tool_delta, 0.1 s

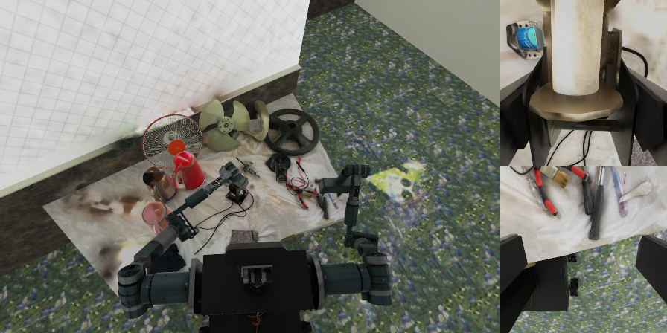R 406 1262 540, -2 100 3, 100 1 3, 80. L -85 1349 642, 7 99 14, 87 1 -50, 49. Camera 1506, -1 87 49, 100 1 0

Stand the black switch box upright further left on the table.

R500500500500500500500 L502500496500501500493
